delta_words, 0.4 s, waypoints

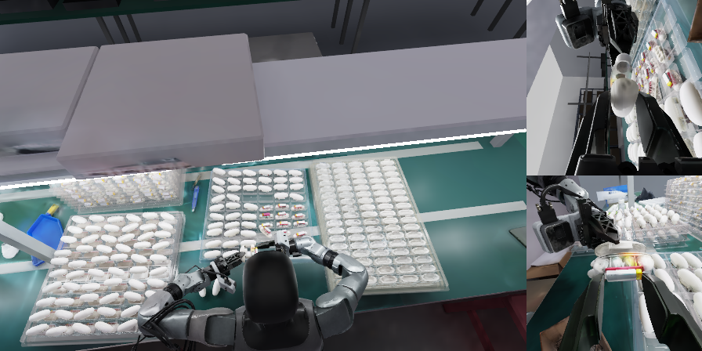R -41 944 328, -99 5 -13, -12 16 98, 33. L -95 937 314, 85 12 52, -7 99 -12, 22. Camera 1079, -2 82 57, 100 3 0

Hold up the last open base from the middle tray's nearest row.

R left 2 up 1 near 3 ccw 1 close 11 L right 0 close 6
